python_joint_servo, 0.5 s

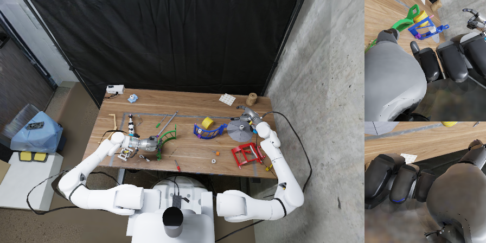R joints -57 -77 1 -106 26 -18 19, 605 -341 269, 15 52 -84, -89 44 12, 96, tips -85 -111 228, -84 -225 226, -31 -138 134, -12 -143 127, 7 -146 125. L joints 53 83 24 -115 123 -1 56, 448 174 186, 86 -37 -34, -39 -92 1, 28, tips -52 152 220, -52 189 220, -18 147 127, 0 153 117, 17 159 112. Camera -125 -11 1378, 51 2 -86, 5 -100 1
right.servo_j([-0.990, -1.338, 0.016, -1.848, 0.459, -0.314, 0.325])
right.gripper.move(0.096)
right.move_thumb(-0.085, -0.111, 0.228)
right.move_index(-0.084, -0.225, 0.226)
right.move_middle(-0.031, -0.138, 0.134)
right.move_ring(-0.012, -0.143, 0.127)
right.move_little(0.007, -0.146, 0.125)
left.servo_j([0.927, 1.451, 0.415, -2.005, 2.152, -0.014, 0.981])
left.gripper.move(0.028)
left.move_thumb(-0.052, 0.152, 0.220)
left.move_index(-0.052, 0.189, 0.220)
left.move_middle(-0.018, 0.147, 0.127)
left.move_ring(0.000, 0.153, 0.117)
left.move_little(0.017, 0.159, 0.112)

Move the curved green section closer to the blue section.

left.servo_j([0.918, 1.421, 0.419, -1.996, 2.182, -0.039, 0.982])
left.gripper.move(0.031)
left.move_index(-0.052, 0.188, 0.220)
